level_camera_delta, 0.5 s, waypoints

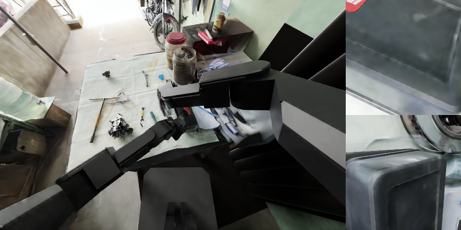R 38 508 376, 36 89 27, 87 -42 25, 78. L 40 546 236, 49 77 41, 65 -1 -76, 0. Base. Camera 578, -1 87 50, 100 1 0

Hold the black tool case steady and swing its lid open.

R520477517497498522476 L493507505499500502500 B500500500
